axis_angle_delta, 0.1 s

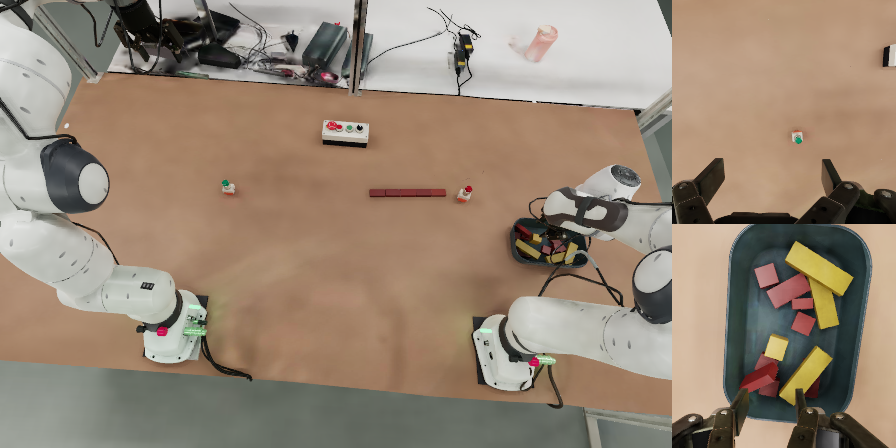R 346 -648 118, 0 0 -100, -100 -8 0, 47. L 584 515 483, 0 -8 -100, -3 -100 8, 88. Camera -141 14 1178, 39 1 -92, 8 -100 2

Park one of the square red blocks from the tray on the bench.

right position: -2.4 -8.1 -0.6; rotation: -0.17 0.41 0.90 1.2; gripper: 4.7
left position: 0.0 0.0 0.0
